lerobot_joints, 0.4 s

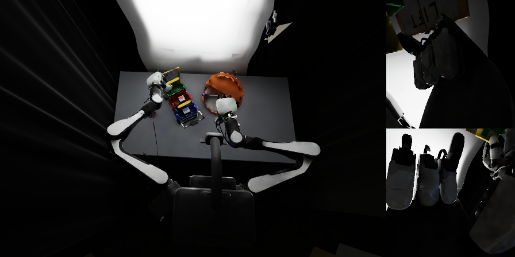R joints -10 -55 20 -91 -68 34, 380 -63 249, 26 50 -83, -96 1 -29, 53, tips 29 115 76, 32 37 83, 25 75 10, 40 75 -2, 55 74 -17. L joints 27 -64 77 89 40 -81, 592 226 144, 52 -78 -35, 83 55 -1, 16, tips 35 -94 68, 35 -51 70, 16 -73 11, 30 -72 -4, 44 -72 -18. Camera -34 59 1192, 31 0 -95, 5 -100 2
{"right_j1.pos": -10.2, "right_j2.pos": -54.9, "right_j3.pos": 19.9, "right_j4.pos": -90.6, "right_j5.pos": -67.7, "right_j6.pos": 34.4, "right_grip.pos": 56, "right_thumb_x.pos": 29.1, "right_thumb_y.pos": 114.9, "right_thumb_z.pos": 76.2, "right_index_x.pos": 32.3, "right_index_y.pos": 36.8, "right_index_z.pos": 82.6, "right_middle_x.pos": 24.8, "right_middle_y.pos": 74.9, "right_middle_z.pos": 9.9, "right_ring_x.pos": 40.1, "right_ring_y.pos": 74.7, "right_ring_z.pos": -1.7, "right_little_x.pos": 55.0, "right_little_y.pos": 74.2, "right_little_z.pos": -17.5, "left_j1.pos": 26.6, "left_j2.pos": -64.1, "left_j3.pos": 76.8, "left_j4.pos": 89.5, "left_j5.pos": 40.2, "left_j6.pos": -81.0, "left_grip.pos": 17, "left_thumb_x.pos": 35.1, "left_thumb_y.pos": -93.9, "left_thumb_z.pos": 67.7, "left_index_x.pos": 34.6, "left_index_y.pos": -50.6, "left_index_z.pos": 69.7, "left_middle_x.pos": 16.3, "left_middle_y.pos": -72.8, "left_middle_z.pos": 11.0, "left_ring_x.pos": 30.5, "left_ring_y.pos": -72.4, "left_ring_z.pos": -3.5, "left_little_x.pos": 44.0, "left_little_y.pos": -71.9, "left_little_z.pos": -17.7}

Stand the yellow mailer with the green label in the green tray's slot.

{"right_j1.pos": -10.2, "right_j2.pos": -54.9, "right_j3.pos": 19.9, "right_j4.pos": -90.6, "right_j5.pos": -67.7, "right_j6.pos": 34.4, "right_grip.pos": 62, "right_thumb_x.pos": 29.2, "right_thumb_y.pos": 114.5, "right_thumb_z.pos": 76.2, "right_index_x.pos": 32.4, "right_index_y.pos": 37.4, "right_index_z.pos": 82.5, "right_middle_x.pos": 24.8, "right_middle_y.pos": 74.9, "right_middle_z.pos": 9.9, "right_ring_x.pos": 40.1, "right_ring_y.pos": 74.7, "right_ring_z.pos": -1.7, "right_little_x.pos": 55.0, "right_little_y.pos": 74.2, "right_little_z.pos": -17.5, "left_j1.pos": 30.5, "left_j2.pos": -65.0, "left_j3.pos": 78.2, "left_j4.pos": 93.4, "left_j5.pos": 39.2, "left_j6.pos": -87.0, "left_grip.pos": 0, "left_thumb_x.pos": 35.1, "left_thumb_y.pos": -94.8, "left_thumb_z.pos": 67.9, "left_index_x.pos": 34.6, "left_index_y.pos": -49.9, "left_index_z.pos": 69.9, "left_middle_x.pos": 16.3, "left_middle_y.pos": -72.8, "left_middle_z.pos": 11.0, "left_ring_x.pos": 30.5, "left_ring_y.pos": -72.4, "left_ring_z.pos": -3.5, "left_little_x.pos": 44.0, "left_little_y.pos": -71.9, "left_little_z.pos": -17.7}
